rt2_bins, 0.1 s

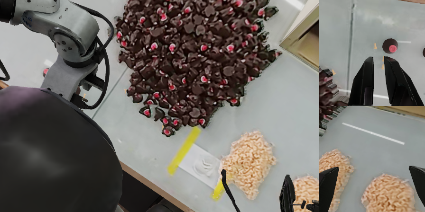R 242 -265 86, 72 35 -60, 40 -91 -5, 82. L 155 150 31, -26 -4 -96, -17 98 1, 13. Camera 120 -48 693, 13 10 -99, 60 -80 0

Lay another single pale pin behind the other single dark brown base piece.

0 128 128 128 128 128 128 0 127 128 128 128 128 128 216
